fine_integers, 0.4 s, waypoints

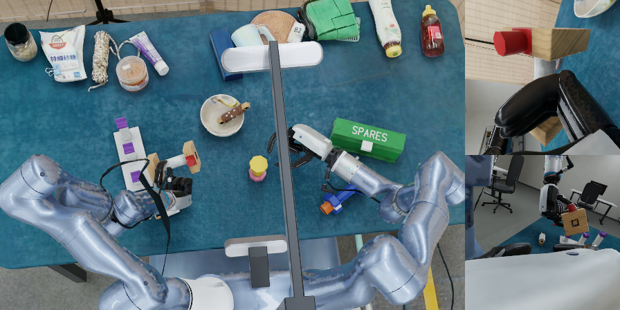R 338 -68 166, -34 92 -17, 88 38 29, 28, tips -6 95 116, -23 116 143, -25 79 89, -39 79 74, -58 82 68. L 352 189 144, 97 15 -19, -15 -25 -96, 23, tips 3 97 118, 24 117 144, 24 77 86, 39 75 74, 56 75 66. Camera -133 70 1474, 35 -3 -94, -8 -100 0
33821,-6810,16635,-8295,-16860,-10816,2783,-640,9531,11643,-2251,11584,14345,-2474,7918,8884,-3906,7925,7379,-5751,8232,6798,35219,18931,14413,-15950,10774,-11568,2332,250,9730,11832,2390,11740,14355,2414,7722,8630,3945,7464,7417,5625,7546,6594

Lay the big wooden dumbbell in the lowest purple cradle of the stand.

33821,-6810,16635,-8245,-16780,-10911,3442,-622,9581,11565,-2250,11571,14341,-2468,7918,8867,-3906,7925,7379,-5751,8232,6798,35833,27929,11006,-13983,10587,-10878,0,269,9676,11915,2387,11636,14324,2411,7723,8624,3945,7464,7417,5625,7546,6594
